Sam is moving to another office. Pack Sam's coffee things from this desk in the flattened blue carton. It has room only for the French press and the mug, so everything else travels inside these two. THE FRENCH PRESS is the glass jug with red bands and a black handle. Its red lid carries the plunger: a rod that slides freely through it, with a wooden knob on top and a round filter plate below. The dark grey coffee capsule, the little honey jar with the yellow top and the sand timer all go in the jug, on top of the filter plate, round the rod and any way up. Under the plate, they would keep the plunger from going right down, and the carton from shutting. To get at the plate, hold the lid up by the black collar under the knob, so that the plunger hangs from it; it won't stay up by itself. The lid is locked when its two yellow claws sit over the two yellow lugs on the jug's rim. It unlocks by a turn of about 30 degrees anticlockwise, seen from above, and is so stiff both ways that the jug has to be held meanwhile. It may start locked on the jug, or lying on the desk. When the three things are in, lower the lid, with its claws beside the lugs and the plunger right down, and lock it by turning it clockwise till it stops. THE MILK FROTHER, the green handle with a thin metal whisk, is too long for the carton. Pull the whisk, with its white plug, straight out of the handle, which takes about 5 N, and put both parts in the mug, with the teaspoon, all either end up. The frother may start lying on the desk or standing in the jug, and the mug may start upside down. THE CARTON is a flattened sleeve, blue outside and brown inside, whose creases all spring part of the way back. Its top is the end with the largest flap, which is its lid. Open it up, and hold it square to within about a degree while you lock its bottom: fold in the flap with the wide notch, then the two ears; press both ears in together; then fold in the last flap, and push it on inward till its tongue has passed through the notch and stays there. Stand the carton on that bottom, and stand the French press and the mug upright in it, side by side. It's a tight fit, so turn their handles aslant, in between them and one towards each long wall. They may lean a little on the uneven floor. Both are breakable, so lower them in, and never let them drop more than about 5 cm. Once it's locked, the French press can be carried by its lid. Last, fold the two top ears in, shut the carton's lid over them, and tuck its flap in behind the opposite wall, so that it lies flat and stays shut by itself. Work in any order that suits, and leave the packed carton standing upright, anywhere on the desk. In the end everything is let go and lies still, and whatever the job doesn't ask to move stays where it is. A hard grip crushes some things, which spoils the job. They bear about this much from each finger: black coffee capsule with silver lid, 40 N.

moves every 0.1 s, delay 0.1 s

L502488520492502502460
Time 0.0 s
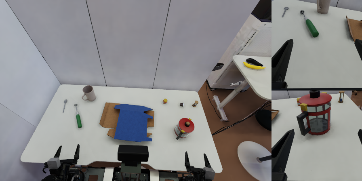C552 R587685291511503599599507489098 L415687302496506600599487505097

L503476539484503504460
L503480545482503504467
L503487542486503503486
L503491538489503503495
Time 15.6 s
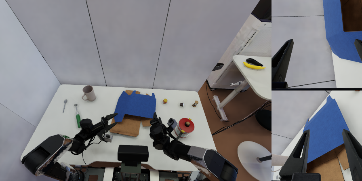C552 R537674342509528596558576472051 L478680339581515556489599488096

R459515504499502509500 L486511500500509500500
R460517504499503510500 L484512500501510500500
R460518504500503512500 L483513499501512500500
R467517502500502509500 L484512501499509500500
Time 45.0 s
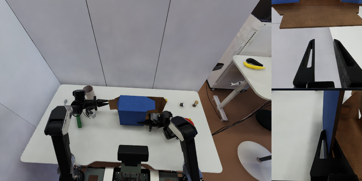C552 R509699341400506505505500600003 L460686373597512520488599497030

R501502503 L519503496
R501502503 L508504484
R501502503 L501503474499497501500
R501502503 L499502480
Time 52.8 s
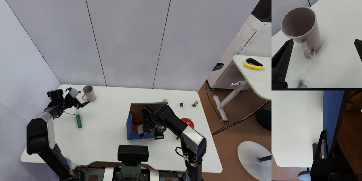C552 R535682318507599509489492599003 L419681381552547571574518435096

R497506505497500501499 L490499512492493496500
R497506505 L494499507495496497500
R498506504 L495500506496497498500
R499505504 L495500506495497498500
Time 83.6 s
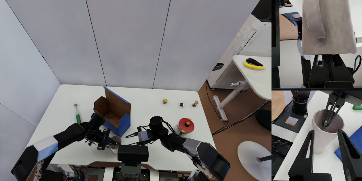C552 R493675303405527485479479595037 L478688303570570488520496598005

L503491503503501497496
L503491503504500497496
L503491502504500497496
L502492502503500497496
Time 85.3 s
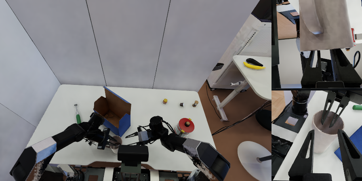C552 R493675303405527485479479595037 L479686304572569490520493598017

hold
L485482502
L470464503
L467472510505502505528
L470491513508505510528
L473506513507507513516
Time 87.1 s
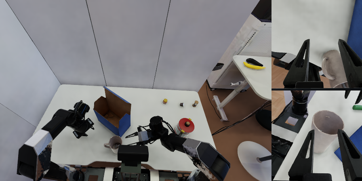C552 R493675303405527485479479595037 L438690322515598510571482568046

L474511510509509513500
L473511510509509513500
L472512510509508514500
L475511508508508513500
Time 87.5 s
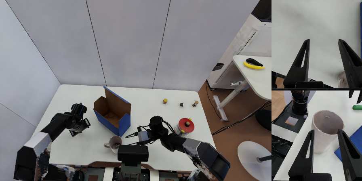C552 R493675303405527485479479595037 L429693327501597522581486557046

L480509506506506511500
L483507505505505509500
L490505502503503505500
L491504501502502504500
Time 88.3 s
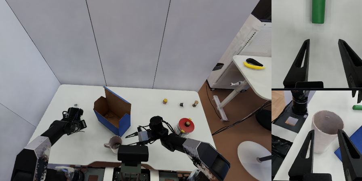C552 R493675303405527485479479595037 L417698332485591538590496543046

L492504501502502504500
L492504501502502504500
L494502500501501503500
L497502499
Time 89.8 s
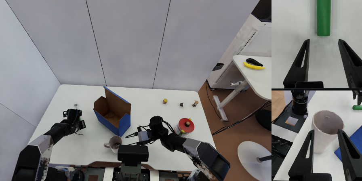C552 R493675303405527485479479595037 L413703336481589542592501539046

L497513505
L498513505
L499511504
L499509503
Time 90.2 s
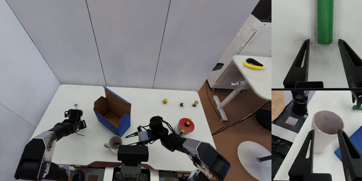C552 R493675303405527485479479595037 L413707338481589542592501540046

L499506502
L499506502
L499507502
L499508502
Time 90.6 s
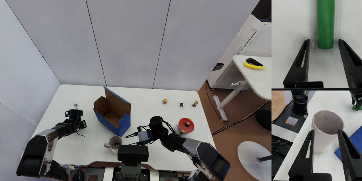C552 R493675303405527485479479595037 L412710339481589542592501539046

L499506502
L500503501
hold
L501501500500500500460
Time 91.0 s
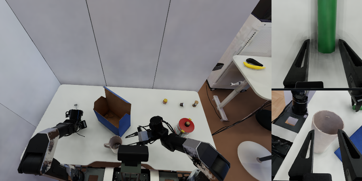C552 R493675303405527485479479595037 L412711340481589541592501540046

L501501500500500500460
L501501500500500500469
L500501500500500500477
L501500500500500500477
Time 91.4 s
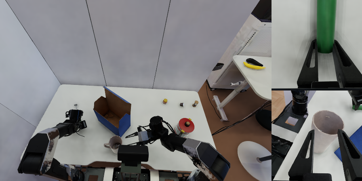C552 R493675303405527485479479595037 L412711340481589542592501540024

L500500500500500500477
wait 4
L510485494497497496490
L521469488494495493490
L529466487495496491490
L531471491498496490490
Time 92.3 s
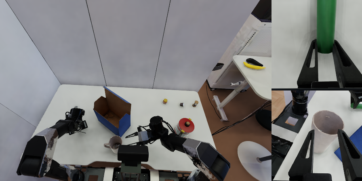C552 R493675303405527485479479595037 L416706335484593533589499545024

L531478487496496490490
L536474483495495488490
L542469480496493485490
L543465480497493484490
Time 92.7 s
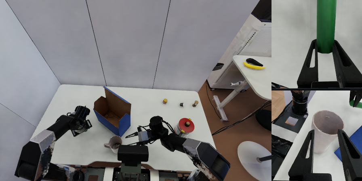C552 R493675303405527485479479595037 L429698328497597524583490555024

L542464479497494484490
L539463479497493484490
L538461478497493483490
L535459478498493483490
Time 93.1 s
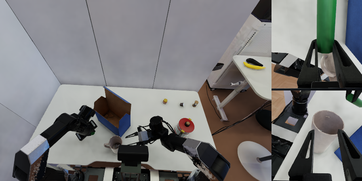C552 R493675303405527485479479595037 L445685318516597517571477567024

L533458477498494483490
L531456477497494483490
L529455477497494482490
L527454478497494482490
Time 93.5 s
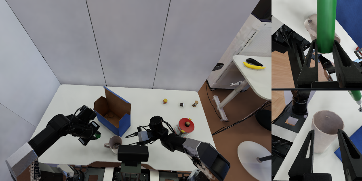C552 R493675303405527485479479595037 L458670308536592513555468577024

L524453477496494483490
L523453478495494483490
L522454479494495482490
L521456481493496482490
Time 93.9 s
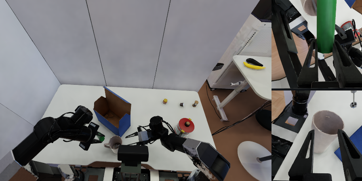C552 R493675303405527485479479595037 L467652299555583510537465586024

L519459483492496483490
L520465486491496484490
L521470489490497484490
L525480494490499484490
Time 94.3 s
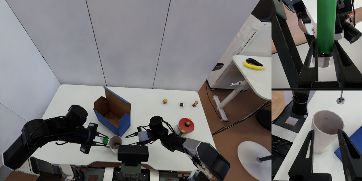C552 R493675303405527485479479595037 L475638293572570503523472593024

L527488498489500485490
L516511502493501491490
L505527506498500496490
L496533506
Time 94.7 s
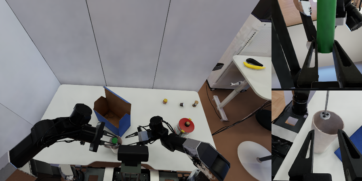C552 R493675303405527485479479595037 L484637292582557495519481596024

L494527504
L495522504
L497511502
L498509502
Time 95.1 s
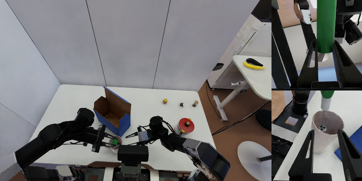C552 R493675303405527485479479595037 L483648294582557495519482597024

L498508502
L497509502
L498507502
L498505501
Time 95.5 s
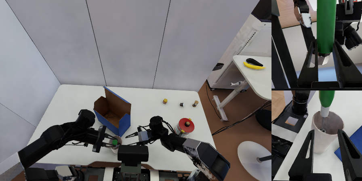C552 R493675303405527485479479595037 L483653295582557495519482597024

L499504501
L499504501
L499504502
L498502501
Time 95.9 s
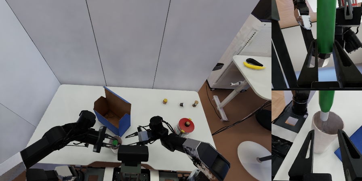C552 R493675303405527485479479595037 L483656296582557495519482597024

hold
L499497500
L500497500
L500497500
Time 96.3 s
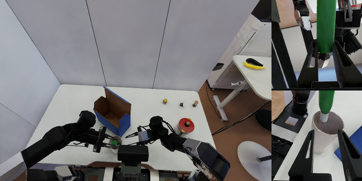C552 R493675303405527485479479595037 L482656296582557495518483597024

L500498500
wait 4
R486505498
R475509497
R478510494
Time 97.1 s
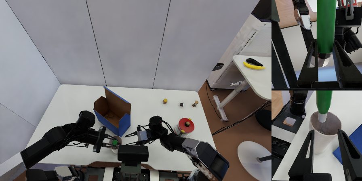C552 R491675304405527487481478596037 L482656296583556495518481597024

R480511493
R480508494
R481507494
R484507494
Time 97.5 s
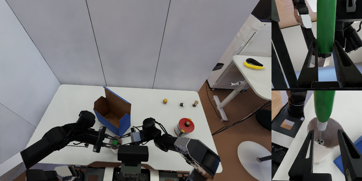C552 R484678303405527487480478596037 L482656296583556495518481597024

R488506495
R490505496
R490503496
R490503496
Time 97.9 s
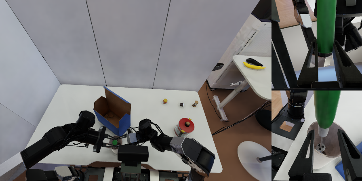C552 R480680302405527486480478595037 L482656296583556495518481597024

R491503496
R491503496
R494502497
R496501497
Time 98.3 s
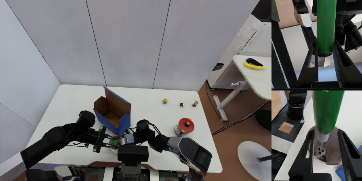C552 R477680302405527486480478595037 L482656296583556495518481597024

R498501498
R498500499500500500464
R499500499500500500464
R499500498500500500480
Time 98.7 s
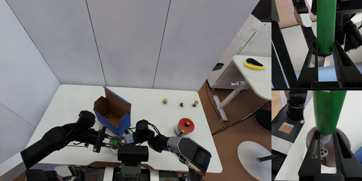C552 R476681302405527486479478595019 L482656296583556495518481596024

R499500499500500500484
R499500499500500500484
R500500499500499500484
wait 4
R499502500 L500496499
R499504501 L501492498
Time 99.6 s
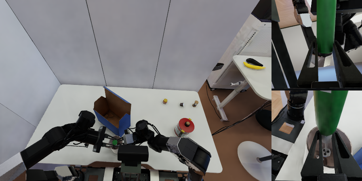C552 R476681302405527485479479595017 L482656296583556495518481597024

R500507502 L501489498
R500510503 L502488497
R499514504496502492490 L497485497
R499517504493503486490 L493483497
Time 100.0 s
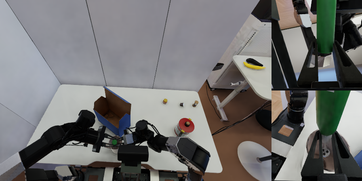C552 R475679301405525484478477595017 L482654296581559496518483597024

R500518505493503486490 L493483498501502497490
R500513505494502489490 L493486499
R498505504496501492490 L493493501
R499504504496501492490 L494494501
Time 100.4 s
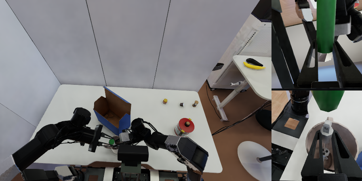C552 R474684302409538483477490597017 L479649295583556494520481596024

R499505503496501493490 L494494501
R499504503497501494490 L495496501
R498506504495502490490 L498498501
R497508504493502485490
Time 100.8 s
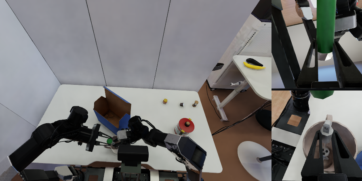C552 R474685303413546481477498597017 L478647295583556494519481596024

R497505503495501490490
R498504502498500497490
R500504501
R501503500
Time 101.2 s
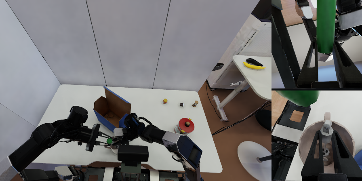C552 R473686304418553479479505598017 L477646295583556494519481596024

R501502500
hold
hold
hold
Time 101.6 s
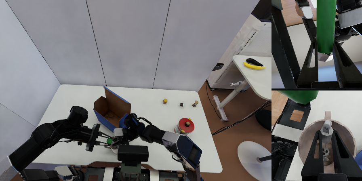C552 R473686304418553479479506598017 L477646295583556494519482596024

R501500501500500500514
R501500501500500500510
R500500501500500500506
hold
hold
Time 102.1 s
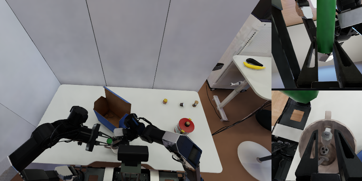C552 R473686304418553479479506598026 L477646295583556494519482596024

hold
R511490503
R522480506
R521476509
R524474512502502502500
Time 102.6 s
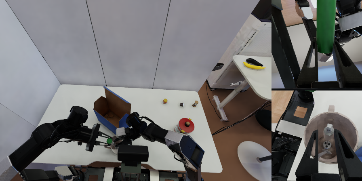C552 R478684303419554477477508597026 L477646295583556494519482596024

R529477512
R530478513
R528485512502511502519 L502508507498500499490
R526494509503519502519 L504516513496500498490
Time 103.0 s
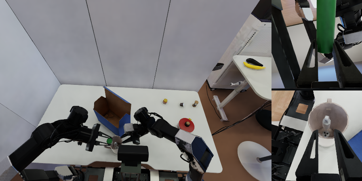C552 R487678307418554479480507598030 L478646295583556494519481596024

R527497503504521502510 L505523518495499499490
R527495500505520503500 L505524518495499499490
R526494499505519503500 L504525515495499498490
R526495499505519503500 L503527512496500499490
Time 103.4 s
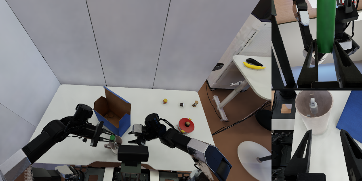C552 R497680309416554506509504600044 L480654301584553491519486597024

R525495498505519503500 L501530506
R524496497504519503500 L500532503
R523496497504519503500 L498533501
R523497497504518503500 L498533500
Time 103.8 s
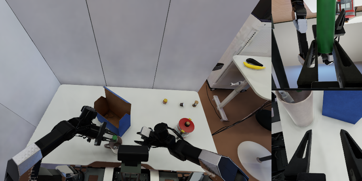C552 R507681311422553533538499592044 L481665304584553490519489598024

R523497496504518503500 L498533500
R523498497504518503500 L498533500
R521498496504517503500 L498533501
R521499496504518502500 L498533501
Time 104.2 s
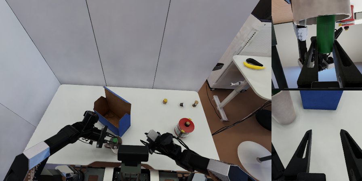C552 R517682312435550557564496577044 L480678305584553490519488598024

R521500496503517502500 L498521500
R520500496503516503500 L499509499
R521500497503518502500
R520501497503518502500
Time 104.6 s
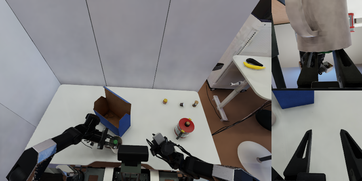C552 R527683312454546575583494555044 L480685305584553490519490598024

R519503496503516502500
R520504497502517501500
R521504498502517500500
R519504498502517500500
